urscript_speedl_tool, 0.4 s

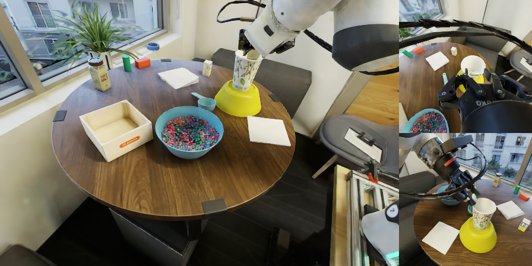R 178 198 567, 0 66 75, 100 1 0, 53. Camera 396, 6 68 73, 100 -9 0

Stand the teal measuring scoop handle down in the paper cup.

speedl(in_tool([0.039, -0.014, -0.071, 0.02, -0.02, -0.03]), a=5)
rq_move(101)
